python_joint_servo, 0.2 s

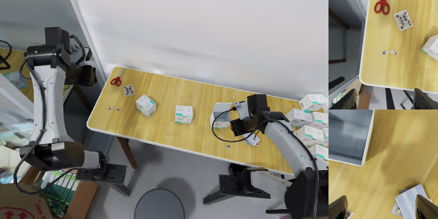R joints 7 65 42 -46 2 -16, 242 -287 94, 36 0 -93, 36 -92 13, 69. L joints 14 77 97 -84 6 12, 271 355 301, 44 -1 -90, 0 -100 2, 56. Camera -156 41 862, 51 2 -86, 9 -100 2
right.servo_j([0.123, 1.134, 0.729, -0.802, 0.043, -0.278])
right.gripper.move(0.069)
left.servo_j([0.237, 1.346, 1.690, -1.472, 0.113, 0.201])
left.gripper.move(0.056)

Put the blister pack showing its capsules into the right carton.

right.servo_j([-0.189, 1.286, 0.767, -0.821, -0.125, -0.866])
right.gripper.move(0.070)
